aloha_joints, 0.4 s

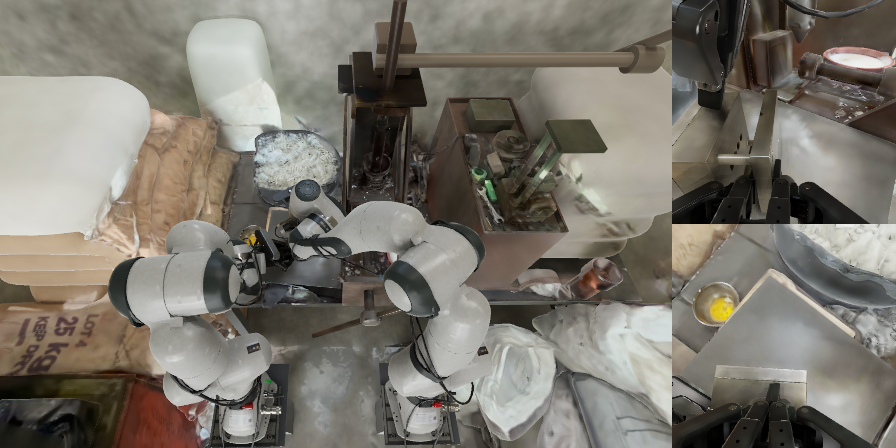R joints 13 11 24 -126 -14 153 16, 504 111 200, 28 16 -95, 52 -85 1, 1. L joints 22 0 -20 -158 -106 129 156, 437 123 139, 45 -75 -49, -86 -50 -1, 16. Camera -171 -8 1266, 54 -1 -84, -1 -100 0
[0.376, 0.004, -0.352, -2.758, -1.843, 2.244, 2.722, 0.18, 0.229, 0.185, 0.426, -2.196, -0.246, 2.677, 0.273, 0.01]

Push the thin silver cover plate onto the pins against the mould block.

[0.404, 0.036, -0.325, -2.712, -1.795, 2.251, 2.688, 0.00, 0.230, 0.230, 0.422, -2.206, -0.251, 2.693, 0.265, 0.00]
